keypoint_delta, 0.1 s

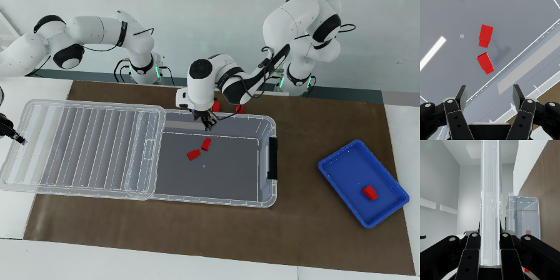R -745 1080 469, 83 -11 -54, 11 99 -3, 15. L -33 1065 538, -2 100 -3, -67 1 74, 64. Camera 1286, 0 92 40, 100 0 0

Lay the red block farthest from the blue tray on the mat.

R500500500502515500498485500 L459542444519499521490500490
